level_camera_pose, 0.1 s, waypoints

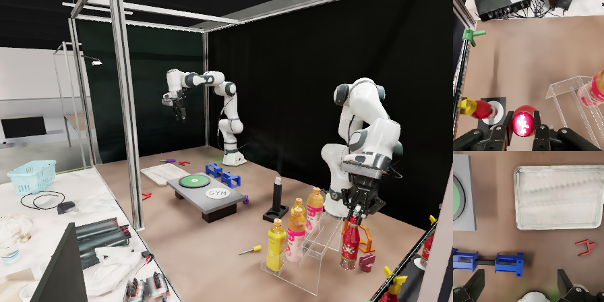R -328 306 1812, 10 99 12, -61 -3 79, 87. L 420 449 739, -36 88 -31, -61 3 79, 27. Camera 755, 0 28 96, 100 0 0
R418577703510599512439497579087 L605612435464588469439503579027

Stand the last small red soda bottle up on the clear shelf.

L612627438466590473441502581000
